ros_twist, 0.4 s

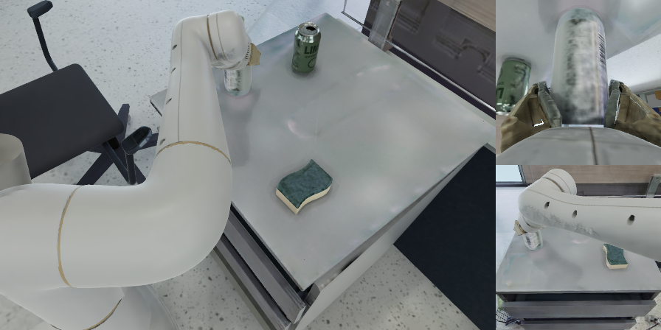R 571 155 103, 53 46 -71, -65 76 0, 72. Camera 170 -408 669, 34 45 -83, 80 -61 0

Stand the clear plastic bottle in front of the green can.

twist: {linear: {x: 0.003, y: 0.001, z: -0.021}, angular: {x: 0.00, y: 0.00, z: 0.00}}
gripper: {position: 0.031}
